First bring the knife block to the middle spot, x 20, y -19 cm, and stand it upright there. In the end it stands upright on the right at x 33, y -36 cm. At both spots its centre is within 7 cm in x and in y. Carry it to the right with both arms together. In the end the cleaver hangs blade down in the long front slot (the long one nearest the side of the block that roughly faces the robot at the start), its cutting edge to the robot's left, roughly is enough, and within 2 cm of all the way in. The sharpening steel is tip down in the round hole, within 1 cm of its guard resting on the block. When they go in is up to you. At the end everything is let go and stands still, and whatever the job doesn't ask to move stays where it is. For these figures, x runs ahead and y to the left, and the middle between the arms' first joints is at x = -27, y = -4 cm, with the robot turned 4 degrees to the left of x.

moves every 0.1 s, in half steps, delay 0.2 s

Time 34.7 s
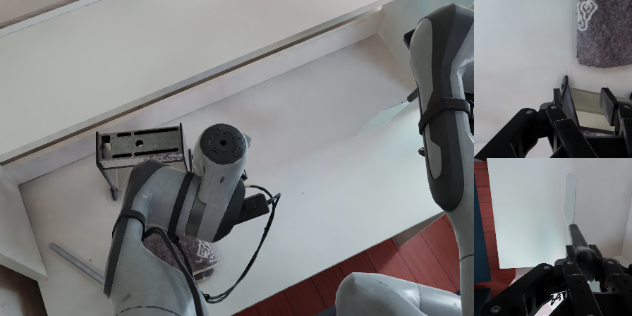C567 R588696369496599515457485589019e567650243 L485755334488599513407493464043e470645218

R558506536485514489490 L472560520514514509500
R558506534485514489490 L472562520514514509500
R534502517490508492490 L474564521514514509500
R510496501 L474562521514514509500
R500494487 L472564520514514509500
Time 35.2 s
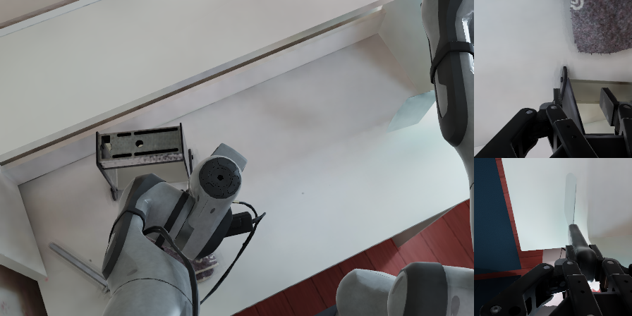C567 R601699378505600503467498595019e570645260 L479769339484596524404490475043e468646226

R503498490 L483540513509508505500
R506504496 L486540518508506501500
L484544524511508499500
L482564524511508497500
L486544518507506498500
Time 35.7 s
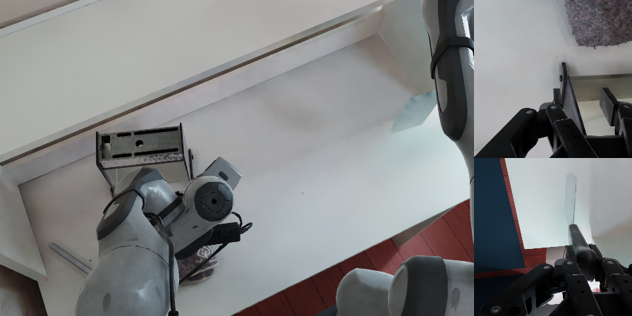C567 R602698378507600502468501595019e570645262 L474783344483592536402488484043e463649239

L494524519508502496500
L499520515506500494500
L496532513503500490500
L496528513502500492500
L496514511504502495500
